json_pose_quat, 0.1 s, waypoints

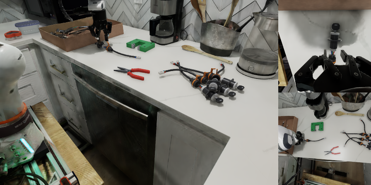R 540 275 52, -1 -1 -100, 100 6 -1, 44. Camera 37 -607 392, 54 61 -58, 75 -67 -2
{"arm": {"position": [0.540, 0.275, 0.052], "rotation": [0.001, 0.686, 0.727, -0.008], "gripper": 0.044}}

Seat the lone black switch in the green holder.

{"arm": {"position": [0.542, 0.282, 0.034], "rotation": [-0.002, 0.688, 0.726, 0.002]}}
